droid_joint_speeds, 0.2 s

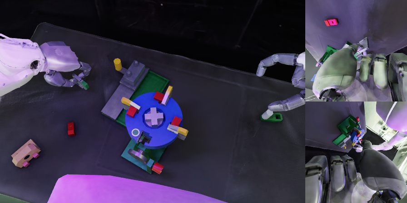R joints 118 -60 -21 87 -63 39 14, 466 -179 319, -32 56 -76, -94 -23 24, 74, tips -55 -51 202, -54 -136 203, -21 -75 99, -2 -79 92, 15 -87 82. L joints 104 -58 -41 78 -103 -5 19, 498 312 95, 2 -5 -100, 92 -39 4, 7, tips -40 89 191, -40 104 193, -20 75 102, 0 77 96, 19 83 84. Camera 187 3 796, 38 9 -92, 24 -97 0

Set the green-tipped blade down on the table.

[0.13, 0.03, -0.18, 0.00, 0.05, -0.06, 0.04, 0.20, 0.000, 0.000, 0.000, 0.000, 0.000, 0.000, 0.000, 0.000, 0.000, 0.000, 0.000, 0.000, 0.000, 0.000, 0.000, -0.10, 0.05, -0.01, -0.10, 0.01, -0.06, -0.03, 1.00, 0.000, 0.000, 0.000, 0.000, 0.000, 0.000, 0.000, 0.000, 0.000, 0.000, 0.000, 0.000, 0.000, 0.000, 0.000]
